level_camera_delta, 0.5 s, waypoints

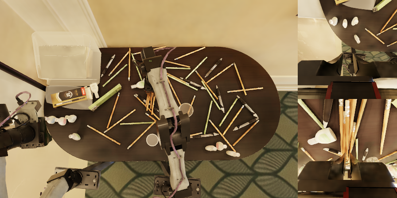R 17 786 223, 1 100 0, 100 -1 -7, 12. L -397 648 8, -1 97 25, 100 0 5, 36. Camera 822, 0 97 24, 100 0 0

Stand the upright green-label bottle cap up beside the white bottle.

R498504490497499500499 L500500500500500500501
